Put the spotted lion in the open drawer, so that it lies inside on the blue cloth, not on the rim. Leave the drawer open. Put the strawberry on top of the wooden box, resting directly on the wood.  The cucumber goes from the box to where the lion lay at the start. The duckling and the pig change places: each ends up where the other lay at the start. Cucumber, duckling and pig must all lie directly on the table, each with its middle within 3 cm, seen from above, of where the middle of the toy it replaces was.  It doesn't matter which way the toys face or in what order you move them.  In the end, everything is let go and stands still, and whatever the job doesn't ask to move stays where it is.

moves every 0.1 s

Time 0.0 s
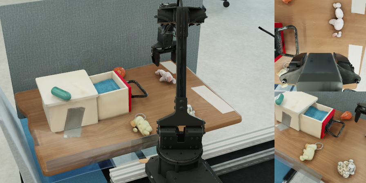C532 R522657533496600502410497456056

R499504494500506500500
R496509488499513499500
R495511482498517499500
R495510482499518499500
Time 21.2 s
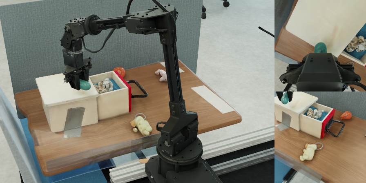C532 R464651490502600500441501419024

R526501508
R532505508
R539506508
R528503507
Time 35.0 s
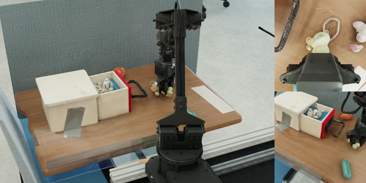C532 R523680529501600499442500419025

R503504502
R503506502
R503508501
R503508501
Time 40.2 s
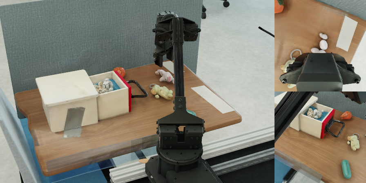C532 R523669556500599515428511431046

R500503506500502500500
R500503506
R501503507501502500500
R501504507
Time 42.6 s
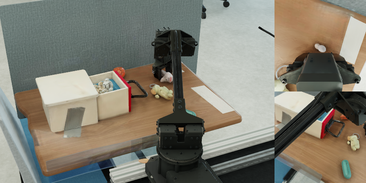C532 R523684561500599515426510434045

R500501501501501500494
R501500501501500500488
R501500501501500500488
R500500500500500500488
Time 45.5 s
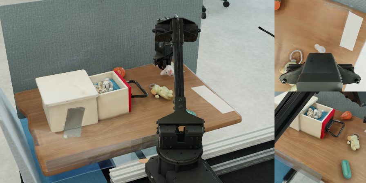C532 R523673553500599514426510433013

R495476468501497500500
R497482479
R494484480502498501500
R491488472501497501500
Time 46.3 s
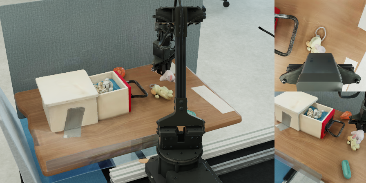C532 R520666531500599515430510429013

R485493465500496501500
R488492478502497500500
R488494478502498501500
R485497472501497501500
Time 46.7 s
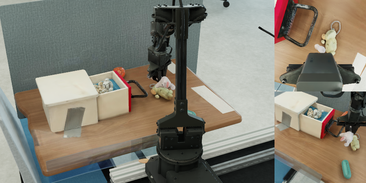C532 R517665520499599515433511427013

R483499465500497500500
R487497478
R486500478501497501500
R484504474501497501500
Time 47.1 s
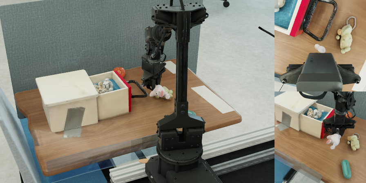C532 R512666509498599515434510425013

R481506467500496500500
R485503479501497500500
R486508482501496500500
R485515479501497500500
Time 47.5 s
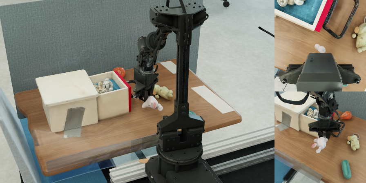C532 R506670500497599516436510424013

R484518476499496500500
R487513483500496500500
R492514490
R495515494500497499500
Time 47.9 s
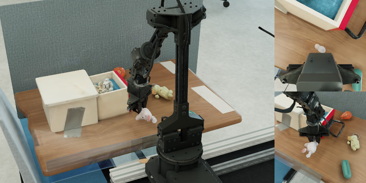C532 R502675495496598517438511422012

R496515495
R497514495
R498511496
R499509497
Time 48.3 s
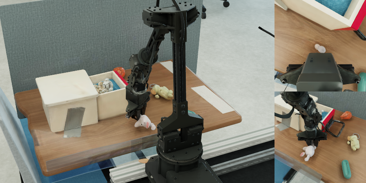C532 R502680494497598517439511422012

R499508498
R500509498
R499509499
R500507498
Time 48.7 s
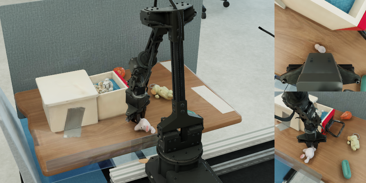C532 R501682494497599517439511422012

R499504499499499500533
R499502499499499500533
R499501499499499500522
hold
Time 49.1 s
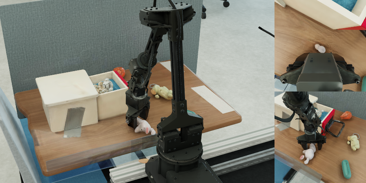C532 R502683493497599516439511421044

hold
hold
hold
hold
hold
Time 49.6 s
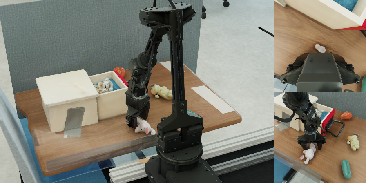C532 R502683493497599516440511421045

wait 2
R500492499
R501484498
R503472499500501500506
R503462502501500501506
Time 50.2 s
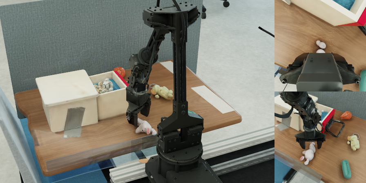C532 R502677491499599512441509420048

R509468515501500501500
R515475528500501500500
R518484529
R520490530499503500500
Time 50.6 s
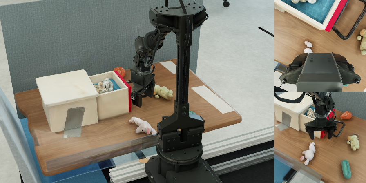C532 R505668499498599513442509419050

R522495531497503500500
R523496533496503499500
R524499533496503499500
R524502534497502499500
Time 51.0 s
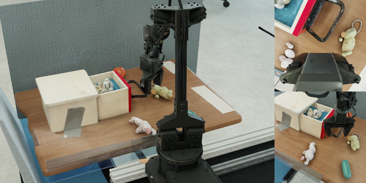C532 R513666513499600508443506418050

R523503532497502499500
R516503519498503500500
R514506515498502500500
R513507516497501499500
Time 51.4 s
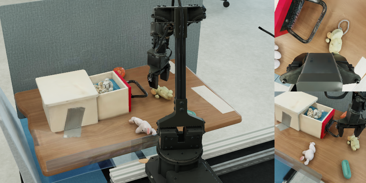C532 R518667521500600505442504419050

R513506518
R513506514
R511505511498501499500
R509503509
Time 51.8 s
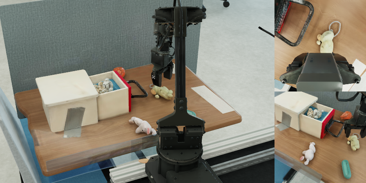C532 R520669526500600503441502419050

R507505505
R506505504
R506506504499501500500
R506506504
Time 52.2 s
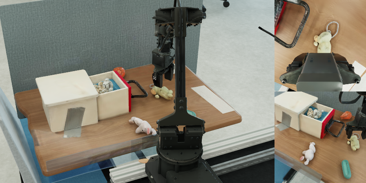C532 R521672528500600501441501419050

R507506504
R506503503499501499500
R505501501
R504499501
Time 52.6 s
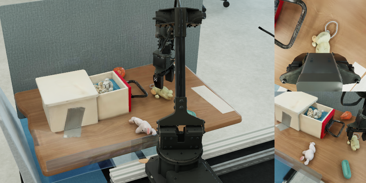C532 R522673529500600500441500419050

R503499501
R504499501
R504499501
R503499501
R504500500
R504499501
R504499501
R503499501
R504498501
R504499500
R504499500
R503499501
R504499501
R504499501
R503499500
R504499500
R503498501
R503499500
R502499500
R503499500
R502499500
R502499500
R502499500
R504506500
R505513499
R505516499
R503515499
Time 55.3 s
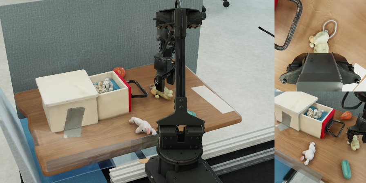C532 R523677530500600501441500420050

R502514498
R502512498
R502508499
R501508499
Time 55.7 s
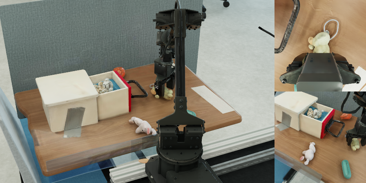C532 R523680529500600500441500420050

R501508500
R501509499
R502509498
R501505499500500500494
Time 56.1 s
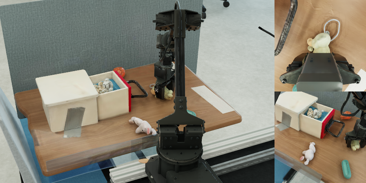C532 R523683529500600500441500420049

R501503499500500500494
R502501500501500499488
R502501500501500499488
R501501499500500500488
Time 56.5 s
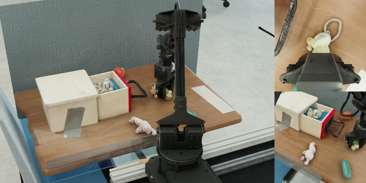C532 R523683529500600501441501420034

R501500500500500500488
R502500500500500500488
R501500499500500500488
R501500499500500500488
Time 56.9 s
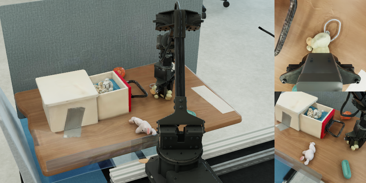C532 R523683529500600501441501419025

R502501499500500500494
R501501499500500500494
R502500499500500499494
R502500500500500499504
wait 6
R501493499
R501486499
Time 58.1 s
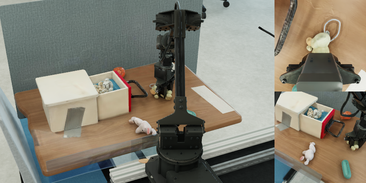C532 R523683529500600500441500419025

R502479508500505500500
R503473516501509500500
R507480529502513500500
R509490535502515500500
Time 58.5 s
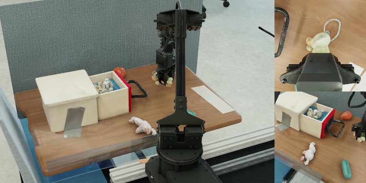C532 R524674537499600501430500428025

R508498527501510500500
R508508522499509499500
R508508525499511499500
R507509524500510500500
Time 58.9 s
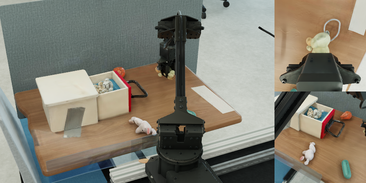C532 R527675547500600501421501439025

R504508514500506500500
R503510508499505500500
R503511507499505500500
R503511507500504500500
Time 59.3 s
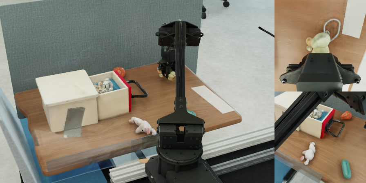C532 R528679551499600501417500445025

R502509505500504499500
R502506503500503499500
R501505502
R500506501
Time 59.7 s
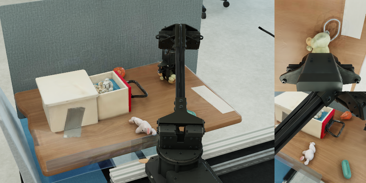C532 R528682551500600500415500447025

R500507502
R500507501
R501504502501501500526
R500501502501500500526
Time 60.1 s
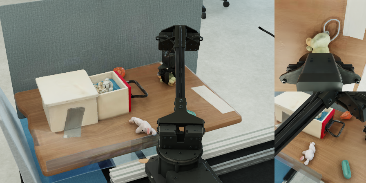C532 R528684551500600499415500448041

R500500501501500500517
hold
R500499502
R500498502
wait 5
R500492500
R500484500
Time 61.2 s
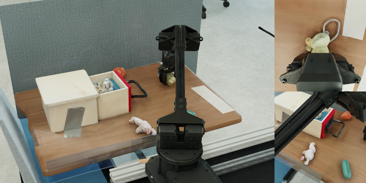C532 R528683551500600500415500448050

R498477501501505501500
R496472502502509502500
R490474503504513503505
R485478502504516503505
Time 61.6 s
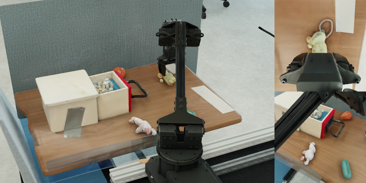C532 R528675552499600502407500463053

R478482503504516503500
R475487502504515504500
R470490502504514504500
R469490501504514504500
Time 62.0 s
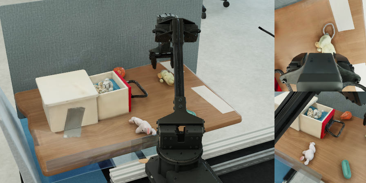C532 R520670553496600508401497487055

R470491501504514504500
R470493501504514504500
R470493501504515504500
R471494501504514503500
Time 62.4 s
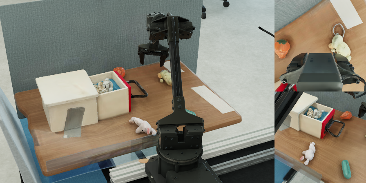C532 R511668554494599515401492512055

R479496500503507502500
R481496499502505502500
R482497500502508502500
R483497500502507501500
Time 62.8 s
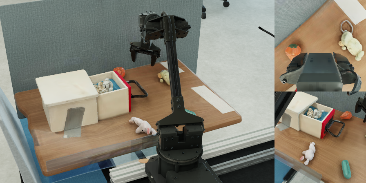C532 R505667554492598519404488525055

R486497500502505501500
R488498499502504501500
R488498499501503501500
R489498500501504501500
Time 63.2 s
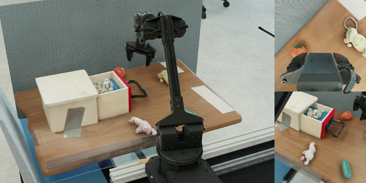C532 R501667554492598520406486532055

R488498500502504500500
R489498500502503500500
R492498500
R494498499
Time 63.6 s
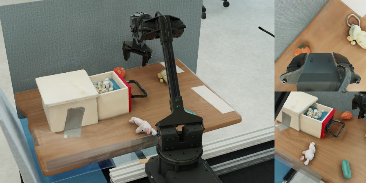C532 R499667555493597522408485536055

R496498499
R496498499
R496498499
R496499499
R496499499
R497499499
R496499499
R498498500
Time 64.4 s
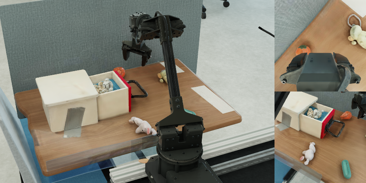C532 R499667555493597523408485536055

R498499500
R498499499
R498499499
hold
hold
R498499500
R498499500
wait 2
R492500500
R485501500
R474506500
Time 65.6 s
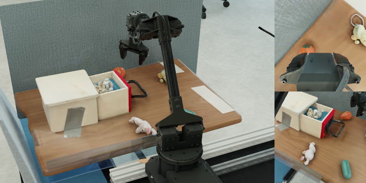C532 R495665555493597525408484536055

R465510501
R474512500
R483521501
R491524504
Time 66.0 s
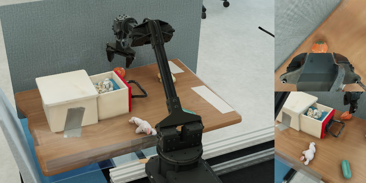C532 R486670556492597524408484535055

R493527504
R497518502
R497514502
R498513503
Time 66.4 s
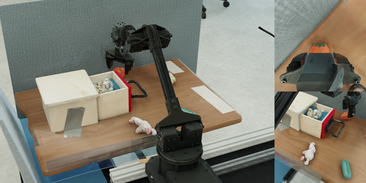C532 R485676557493597523408485535055

R500514503
R499513502
R499509502
R499508502
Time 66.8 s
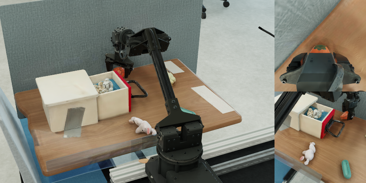C532 R485680558493597523408485535055

R500508502
R499509502
R499509502
R499506501500500500494
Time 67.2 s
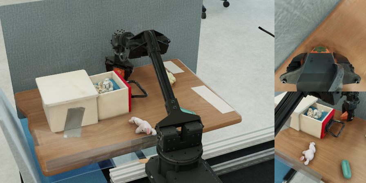C532 R484682558493597523408485535054

R500503501500500500494
R500502501500500500488
R500502500500500500488
R500501500500500500488
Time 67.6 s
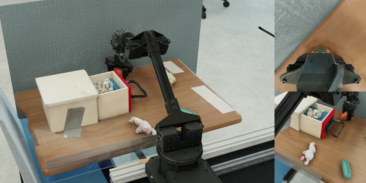C532 R484683559493597523408485535041

R500502500500500500488
R500502500500500500488
R500502500500500500488
R500501500500500500494
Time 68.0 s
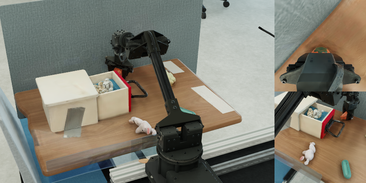C532 R484683559493597523408485535039

R500502500499500500494
R500502500500500500494
R500502500500500500504
R500502499
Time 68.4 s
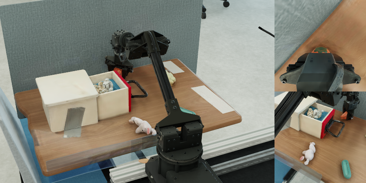C532 R484683559493597523408484535039

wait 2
R500502499
R501502499
R500502499
hold
R500493500
R500486500
R499470497
R497455496
R490446488
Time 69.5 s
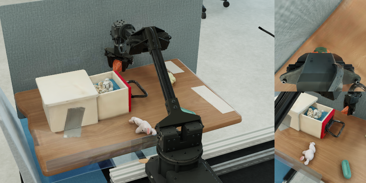C532 R484672557493597522408485536039

R484448480
R477455469
R472461464
R474470464
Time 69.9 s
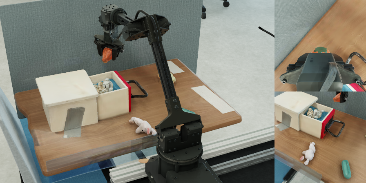C532 R476657545493597522408485537039

R475476467
R478481470
R478485470
R478487469
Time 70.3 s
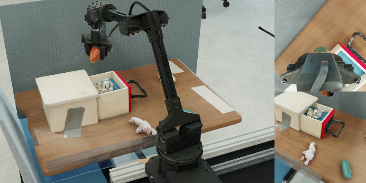C532 R469651533494597522408486537039

R477490469
R476492468
R477494468
R477496466
